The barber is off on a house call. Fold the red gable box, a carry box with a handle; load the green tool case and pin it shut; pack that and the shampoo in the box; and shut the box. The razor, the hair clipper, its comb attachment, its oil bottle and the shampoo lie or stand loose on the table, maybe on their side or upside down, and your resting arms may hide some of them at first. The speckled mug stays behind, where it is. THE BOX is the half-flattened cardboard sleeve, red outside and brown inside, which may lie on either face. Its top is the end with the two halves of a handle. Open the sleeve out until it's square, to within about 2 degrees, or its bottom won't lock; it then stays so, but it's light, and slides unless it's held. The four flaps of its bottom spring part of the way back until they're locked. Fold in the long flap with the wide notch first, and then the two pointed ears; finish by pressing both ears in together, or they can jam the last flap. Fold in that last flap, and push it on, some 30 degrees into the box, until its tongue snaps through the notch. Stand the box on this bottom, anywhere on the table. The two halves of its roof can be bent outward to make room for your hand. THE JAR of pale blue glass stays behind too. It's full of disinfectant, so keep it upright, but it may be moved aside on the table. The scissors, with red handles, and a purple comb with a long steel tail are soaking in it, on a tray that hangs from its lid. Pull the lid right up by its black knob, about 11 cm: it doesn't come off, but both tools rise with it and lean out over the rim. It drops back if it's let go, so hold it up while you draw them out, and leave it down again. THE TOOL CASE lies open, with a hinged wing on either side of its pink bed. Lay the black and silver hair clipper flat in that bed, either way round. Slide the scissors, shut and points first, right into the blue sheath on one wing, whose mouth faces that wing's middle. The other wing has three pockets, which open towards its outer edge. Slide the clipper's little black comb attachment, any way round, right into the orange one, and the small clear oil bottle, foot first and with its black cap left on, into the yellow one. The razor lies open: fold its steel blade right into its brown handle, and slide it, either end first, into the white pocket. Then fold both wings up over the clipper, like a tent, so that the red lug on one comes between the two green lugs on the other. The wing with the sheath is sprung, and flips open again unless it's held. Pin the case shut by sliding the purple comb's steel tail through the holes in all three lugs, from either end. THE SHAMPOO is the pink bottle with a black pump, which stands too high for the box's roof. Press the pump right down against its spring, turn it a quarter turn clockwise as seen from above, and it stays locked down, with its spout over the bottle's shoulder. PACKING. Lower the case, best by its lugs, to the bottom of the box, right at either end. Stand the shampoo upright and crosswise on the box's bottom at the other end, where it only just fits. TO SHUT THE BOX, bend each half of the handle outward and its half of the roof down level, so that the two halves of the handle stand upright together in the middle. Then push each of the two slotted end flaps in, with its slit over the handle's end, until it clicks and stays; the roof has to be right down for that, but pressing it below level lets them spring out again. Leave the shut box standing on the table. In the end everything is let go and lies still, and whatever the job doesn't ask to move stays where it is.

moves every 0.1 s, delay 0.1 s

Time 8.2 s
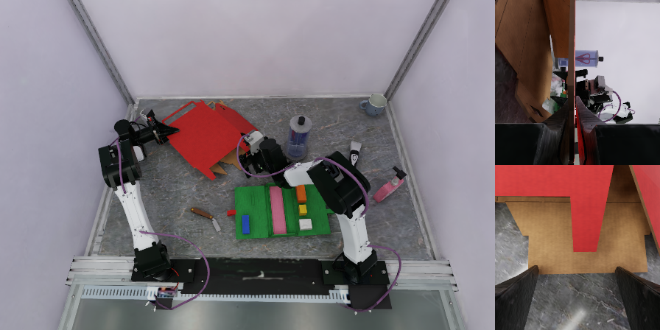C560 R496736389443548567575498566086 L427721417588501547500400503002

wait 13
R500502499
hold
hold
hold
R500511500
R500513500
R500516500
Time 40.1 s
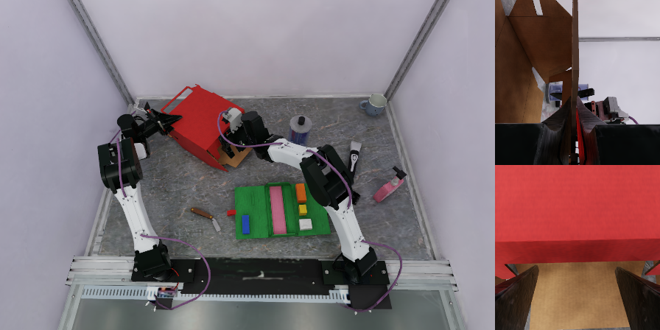C560 R478718402431546556563499578086 L432709424574501567501400500002

R547483516496511494500
R547498523494513494500
R536505518494510494500 L498500501
R531502525496510496500 L498501501
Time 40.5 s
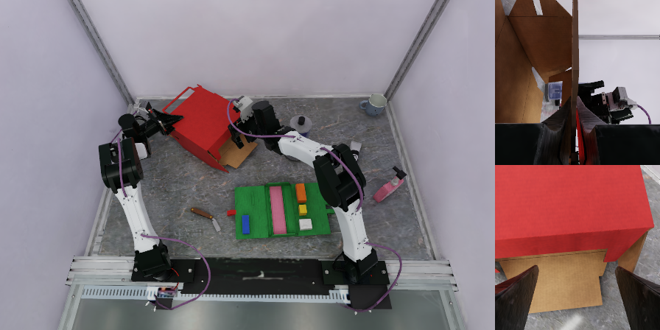C560 R490714409438548562570499571086 L432709423574501567500400501002

R526503528497510497500 L498501501
R522507525497508497500 L498500501
R516523516495506495500 L498501501
R512533508493503494500 L498501501
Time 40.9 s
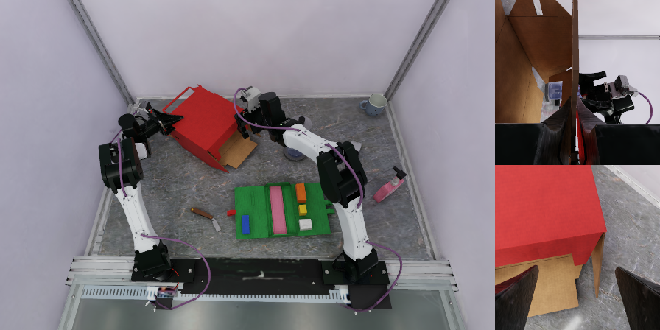C560 R495712417442547567575498566086 L432709423574501567500400501002

R507535504493502494500 L498501500
R505531502493501494500 L498501500
R503525500494500494500
R503518500496500495500
